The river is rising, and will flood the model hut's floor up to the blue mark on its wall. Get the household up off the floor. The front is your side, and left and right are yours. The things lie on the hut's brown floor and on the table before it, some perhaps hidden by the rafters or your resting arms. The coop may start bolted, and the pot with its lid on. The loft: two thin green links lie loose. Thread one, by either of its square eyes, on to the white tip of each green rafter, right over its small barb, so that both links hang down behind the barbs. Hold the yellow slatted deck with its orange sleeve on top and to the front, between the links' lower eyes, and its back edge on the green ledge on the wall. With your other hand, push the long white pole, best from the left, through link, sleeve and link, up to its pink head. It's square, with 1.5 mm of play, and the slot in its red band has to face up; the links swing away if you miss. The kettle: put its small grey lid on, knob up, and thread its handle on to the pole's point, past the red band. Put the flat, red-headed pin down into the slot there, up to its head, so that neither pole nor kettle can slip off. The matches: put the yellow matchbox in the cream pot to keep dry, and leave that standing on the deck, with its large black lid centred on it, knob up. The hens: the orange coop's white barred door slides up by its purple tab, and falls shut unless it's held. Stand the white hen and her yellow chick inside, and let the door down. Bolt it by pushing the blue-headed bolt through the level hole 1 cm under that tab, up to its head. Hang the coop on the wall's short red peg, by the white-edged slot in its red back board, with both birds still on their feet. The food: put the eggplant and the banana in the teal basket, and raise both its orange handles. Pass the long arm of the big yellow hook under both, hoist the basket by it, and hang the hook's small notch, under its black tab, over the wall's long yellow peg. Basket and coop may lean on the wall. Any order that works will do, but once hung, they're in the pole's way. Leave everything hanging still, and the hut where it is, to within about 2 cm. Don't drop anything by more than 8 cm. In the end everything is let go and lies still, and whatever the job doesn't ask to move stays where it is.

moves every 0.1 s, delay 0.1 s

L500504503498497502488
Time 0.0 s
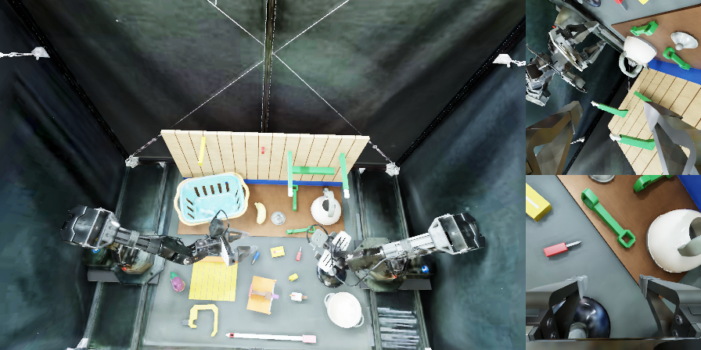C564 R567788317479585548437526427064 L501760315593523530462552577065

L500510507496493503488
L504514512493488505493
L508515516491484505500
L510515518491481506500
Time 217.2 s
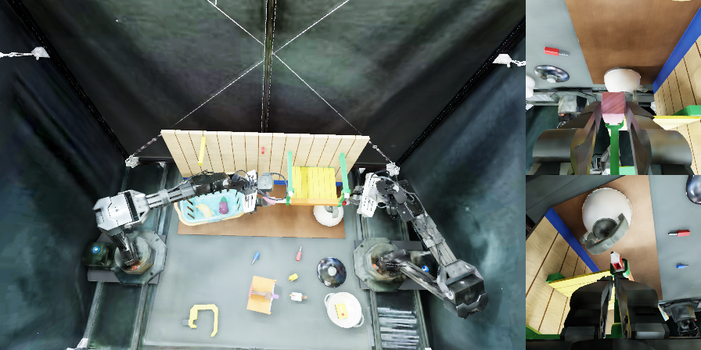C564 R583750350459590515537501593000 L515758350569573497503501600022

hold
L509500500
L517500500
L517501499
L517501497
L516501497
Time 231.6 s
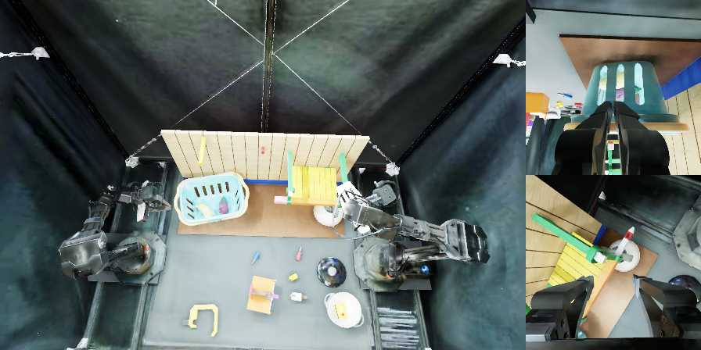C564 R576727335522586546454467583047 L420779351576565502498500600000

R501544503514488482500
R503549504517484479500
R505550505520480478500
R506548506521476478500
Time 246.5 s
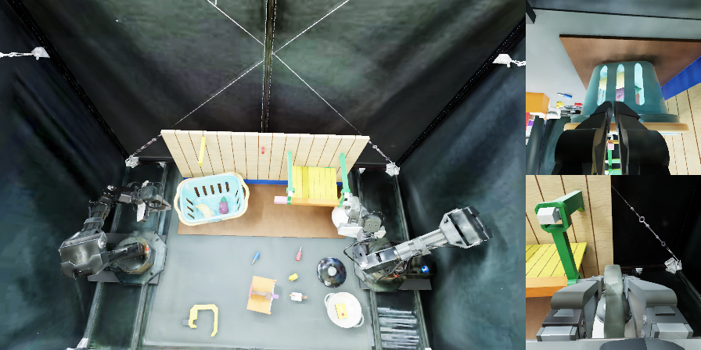C564 R593753344509521597401497510023 L420779351576565502497500600000

R496500501
R497500503500499500490
R497500504
R497500504
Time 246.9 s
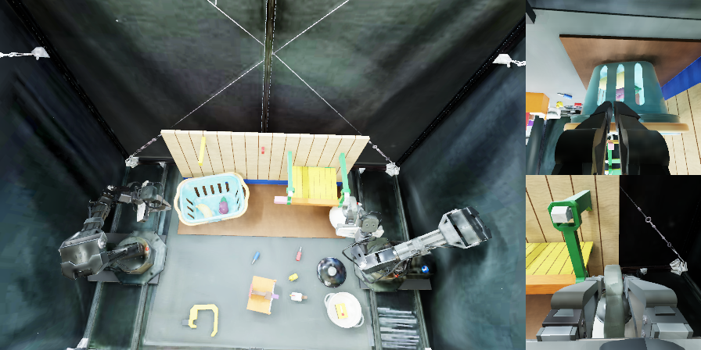C564 R590753344506521598400497507023 L420779351576565502497500600000

R498500504500500501490
R498500504
R499500505
R500501506
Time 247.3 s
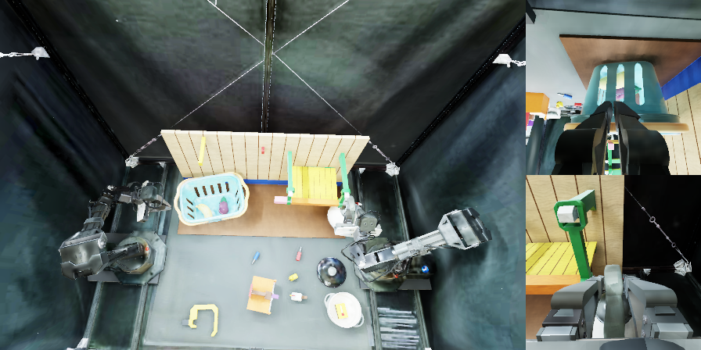C564 R589754345504521598400497505023 L420779351576565502497500600000

R500501506
R500501505
R501500504
R500500505
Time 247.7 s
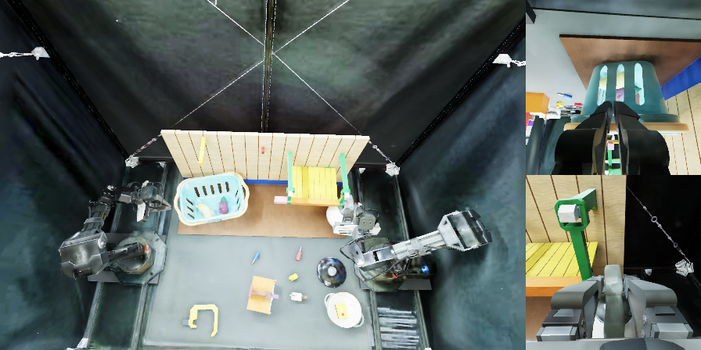C564 R588754346504521598400497505023 L420779351576565502497500600000

R500500505
R500501506
R500501506
R500500505
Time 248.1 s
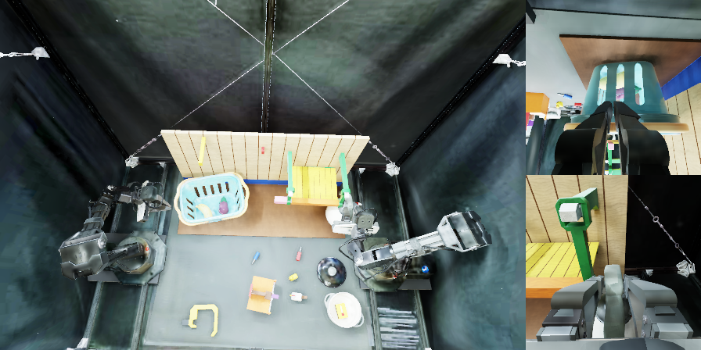C564 R587754348504521598400497505023 L420779351576565502497500600000

R501499503
R502499502
R502499502
R502500502
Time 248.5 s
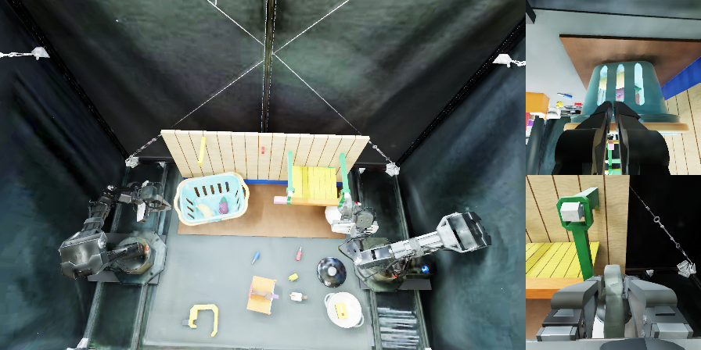C564 R587755348505521598400497505023 L420779351576565502497500600000

R502500502
R502500501
hold
hold
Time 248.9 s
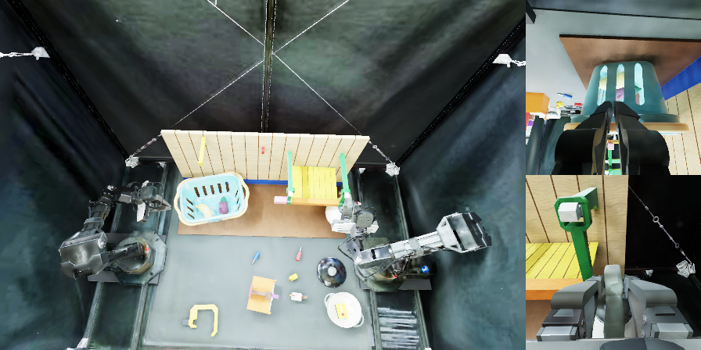C564 R587755348505521598400497506023 L420779351576565502497500600000

hold
R501500500500500500514
R501499500500500500507
hold
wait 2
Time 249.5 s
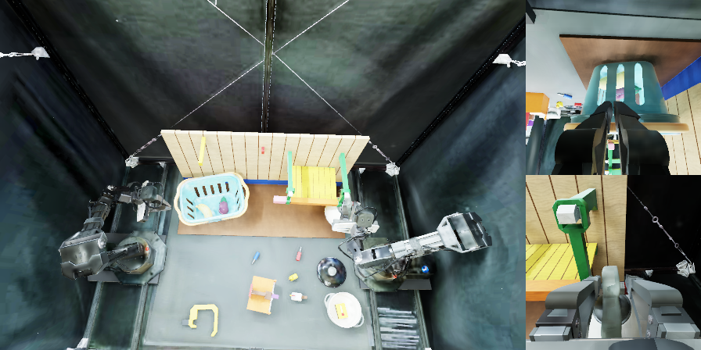C564 R588754348505521598400496506030 L420779351576565502497500600000

hold
hold
R500500494498499499500
R499498488497498500500
R498498484496497500500
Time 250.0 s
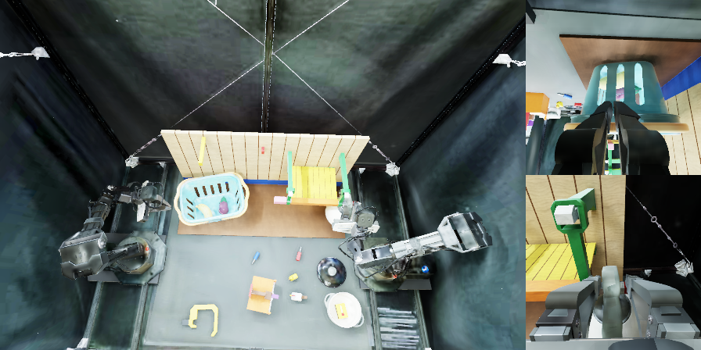C564 R588754348506521597400497507030 L420779351576565502497500600000

R497498484495497500500
R497498485495497500500
R498498486496497500500
R498498488497498500500
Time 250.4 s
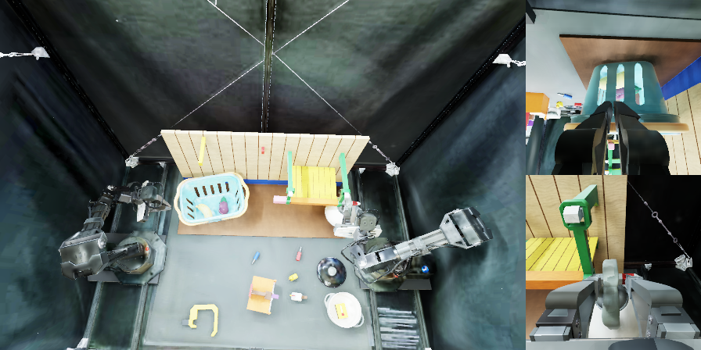C564 R588753343503526596400497504030 L420779351576565502497500600000

R497499489497498500500
R497499490497498499500
R497499490497497499500
R497499490497497500500
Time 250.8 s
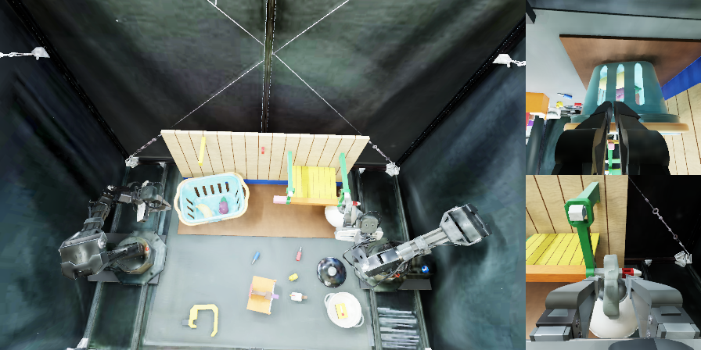C564 R588753340502530596400497503030 L420779351576565502497500600000

R498499491498498500500
R498499492498498500500
R498499493
R498500493498498500500
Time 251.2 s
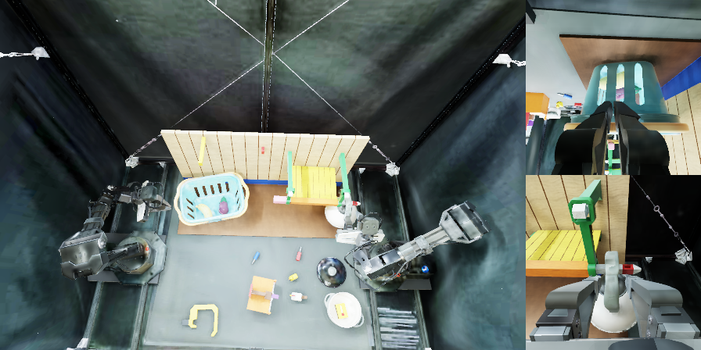C564 R588752338501532595400497502030 L420779351576565502497500600000

R498500493498498500500
R498499493498498500500
R498499493
R498499493498498499500
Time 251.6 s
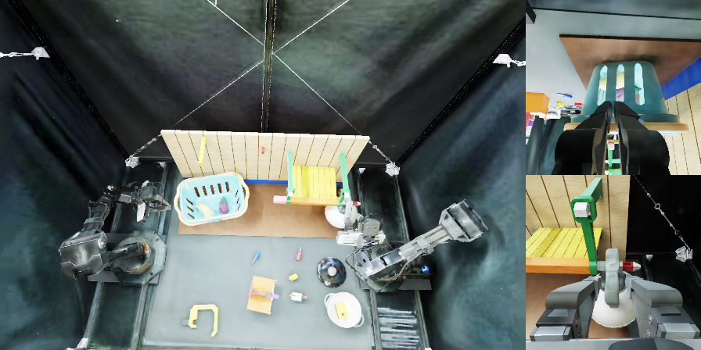C564 R587752336500533594400497501030 L420779351576565502497500600000

R498500493498498499500
R497500493498498500500
R497499493498498500500
R498499493498498500500
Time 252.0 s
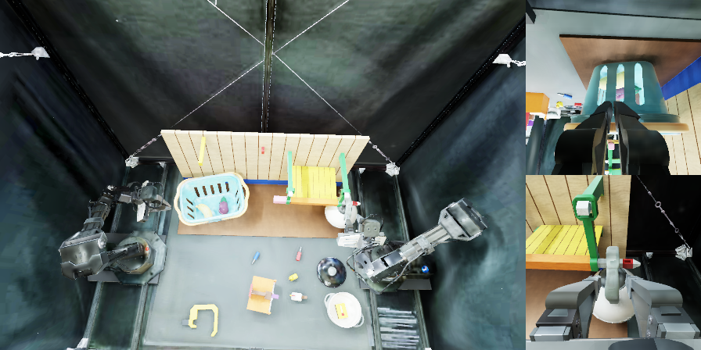C564 R587751334499535594400497500030 L420779351576565502497500600000

R498500495
R498500496
R498500497
R498500497
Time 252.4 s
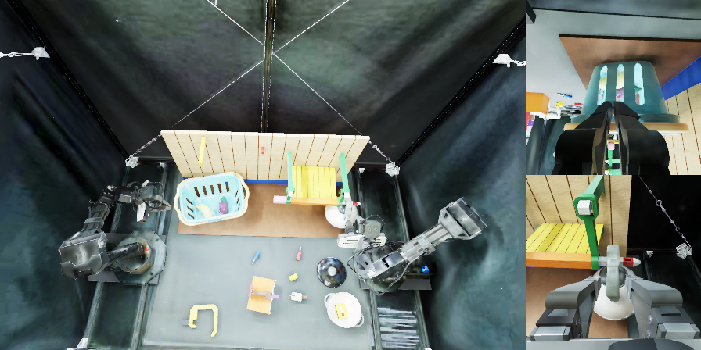C564 R587751333499536593400497500030 L420779351576565502497500600000

R498500497
R497500498
R499500498
R499500499
hold
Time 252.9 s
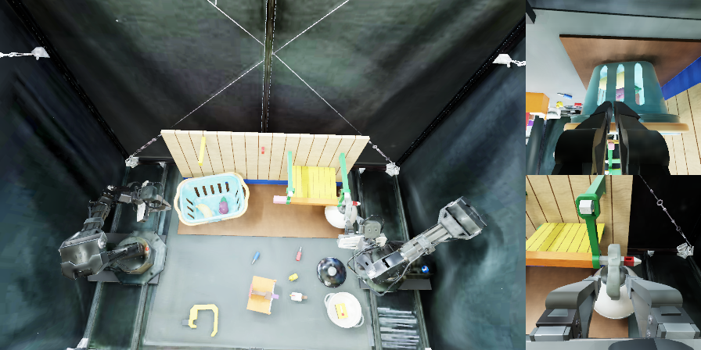C564 R587751332498537593400497499030 L420779351576565502497500600000

hold
hold
R496504496497500500500
R487515486490502498500
R474529472480504497500
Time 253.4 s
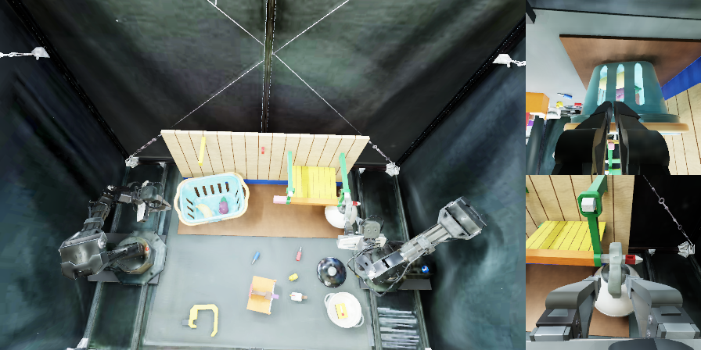C564 R586752331497539592400498498030 L420779351576565502497500600000

R462543459471508497500
R451555447465512499500
R443560440461516503500
R438560438461519506500
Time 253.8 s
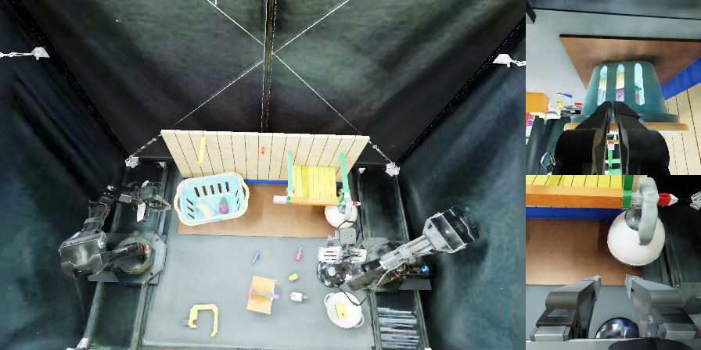C564 R571768315506568573400502506030 L420779351576565502497500600000

R437553444464520508500
R444543456471518508500
R461527472481513506500
R480511487490508504500
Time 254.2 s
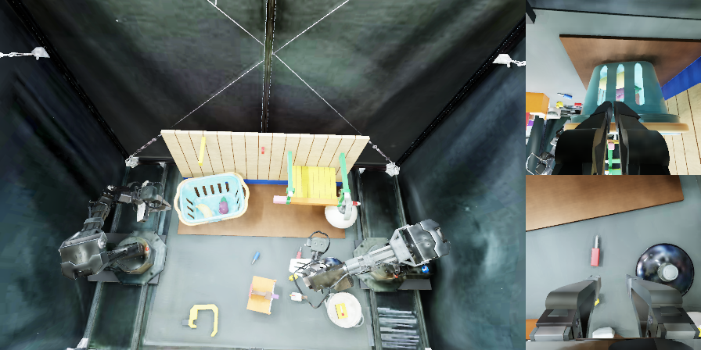C564 R550785297511591539403501525030 L420779351576565502497500600000

R492501496496505503500
R497498500498503502500
R499498502499503501500
R499498502
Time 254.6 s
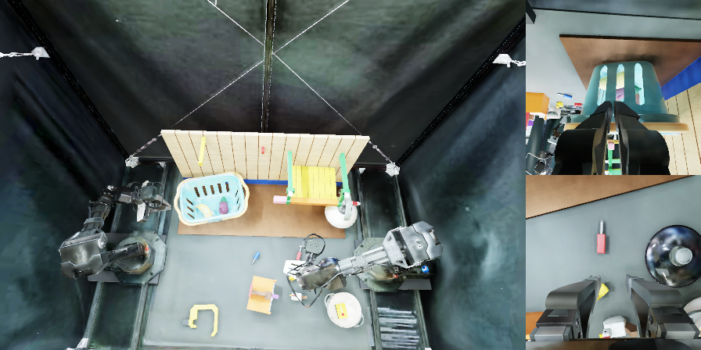C564 R547788295511593534404501528030 L420779351576565502497500600000

R499497502
R500497502
R500497501
R500498500
